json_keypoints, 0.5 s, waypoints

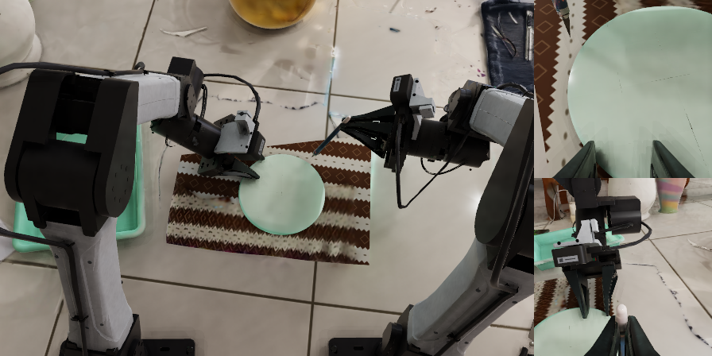R 336 -136 142, 28 95 -14, 95 -29 -7, 7. L 326 12 19, -16 -76 -63, -97 24 -4, 34. Camera 3 1 718, 39 -1 -92, -1 -100 1
{"right": {"points": [302.7, -250.4, 159.1, 323.6, -132.6, 143.2, 349.3, -140.4, 141.2]}, "left": {"points": [345.7, 103.7, 94.4, 299.9, 18.7, 18.2, 352.4, 5.7, 20.4]}}

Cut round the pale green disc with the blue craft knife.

{"right": {"points": [302.7, -251.0, 166.9, 328.5, -134.3, 152.1, 347.6, -140.3, 151.3]}, "left": {"points": [339.0, 107.6, 75.4, 289.0, 29.9, -5.9, 342.0, 16.1, -6.9]}}
